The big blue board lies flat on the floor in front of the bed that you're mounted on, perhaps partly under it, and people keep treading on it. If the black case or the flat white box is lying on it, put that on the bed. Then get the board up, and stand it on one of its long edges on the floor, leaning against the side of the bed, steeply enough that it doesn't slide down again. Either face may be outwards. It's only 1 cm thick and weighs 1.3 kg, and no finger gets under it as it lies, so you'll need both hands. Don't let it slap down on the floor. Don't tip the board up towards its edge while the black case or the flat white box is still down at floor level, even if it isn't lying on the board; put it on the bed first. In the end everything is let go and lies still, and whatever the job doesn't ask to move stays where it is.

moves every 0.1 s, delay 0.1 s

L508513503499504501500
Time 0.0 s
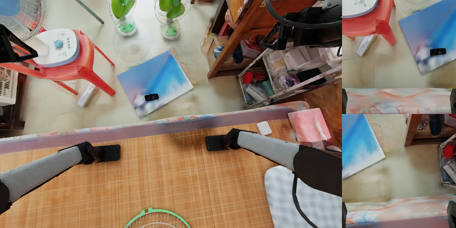C578 R579568314498588548600498508098 L405570298495589546599500511098

L515525506497508502500
L521535508496512503500
L521533510498513504500
L520530511500513505500
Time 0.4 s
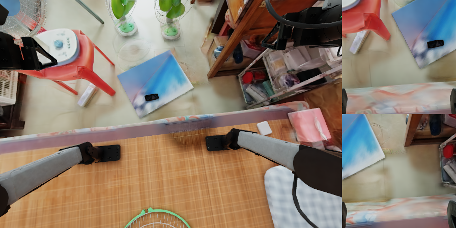C578 R579568314498588548600498508098 L412582300500592539600499501098

L520529511501513505500
L520529512502514505500
L519530512501514505500
L519530513501514505500
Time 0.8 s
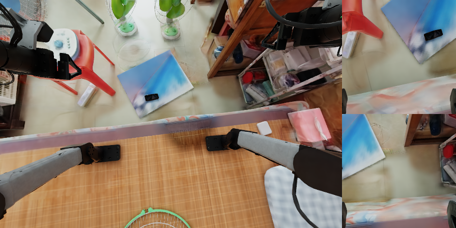C578 R579568314498588548600498508098 L419594303503593535599502487098

L512518511502510504500
L513521511501510504500
L515526511500511504500
L520535511498513505500
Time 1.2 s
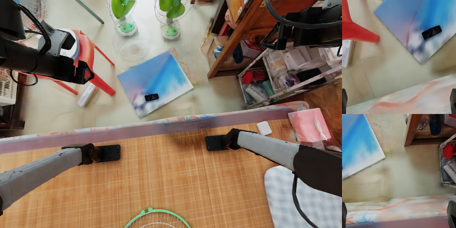C578 R579568314498588548600498508098 L423600305504593536597504477098

L521539511497514505500
L520538513498514505500
L520536514498514504500
L521536514499514504500
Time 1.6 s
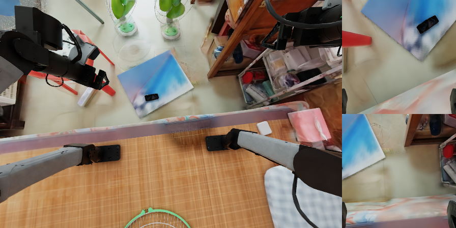C578 R579568314498588548600498508098 L431614308506595529592506462098

L521536514499514504500
L521537512498514504500
L521538513498514504500
L521538513498515504500
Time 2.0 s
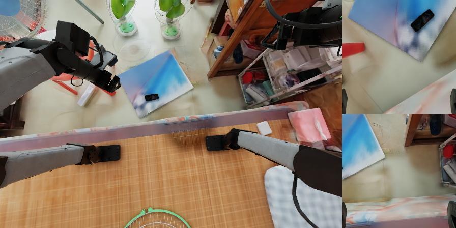C578 R579568314498588548600498508098 L439627311507597525586506449098

L521539512498515504500
L520538512498515504500
L520539511498516504500
L520539511497516505500
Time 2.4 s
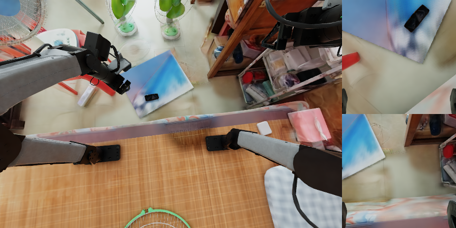C578 R579568314498588548600498508098 L445640315508598520577506437098

L521538512497516505494
L521536514498516504494
L522533518499517503500
L521533518499517503500
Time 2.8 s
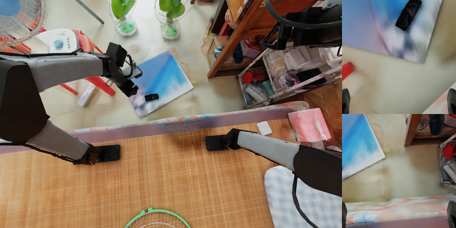C578 R579568314498588548600498508098 L452654317506599513566505425093

L522534518498517503500
L522536515497517504500
L521536514497517504494
L520537512496517504494
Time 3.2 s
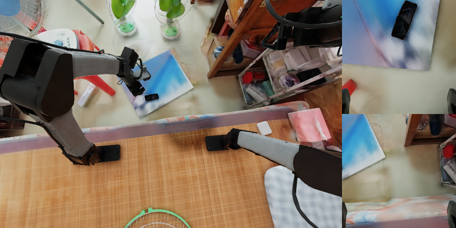C578 R579568314498588548600498508098 L458666322506599509553505415090

L519537511496517504500
L519538511495517504500
L519539509495517504500
L518539507494517505500
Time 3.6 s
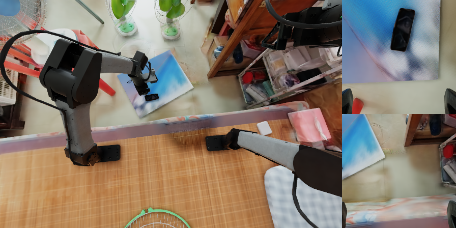C578 R579568314498588548600498508098 L465679328504600506539504408087

L510527500494513504500
L507528496494511504495
L505532495494510504495
L506537498494510504500
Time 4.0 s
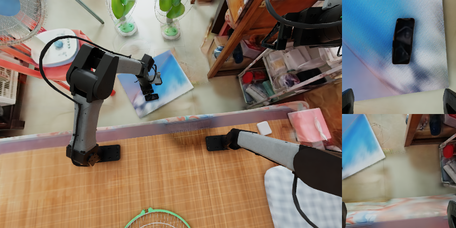C578 R579568314498588548600498508098 L469688331503600504529503404083

L504542494494508504500
L501539491495506504500
L500534492496504503500
L500523494498502502500
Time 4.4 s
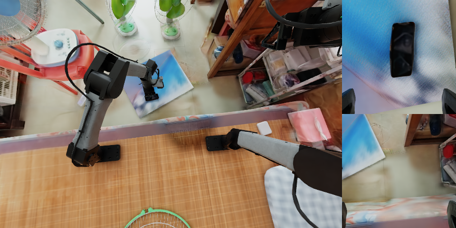C578 R579568314498588548600498508098 L470700330501600501524500403083

L501519496
L501517497
L500519497
L499519494497502502500
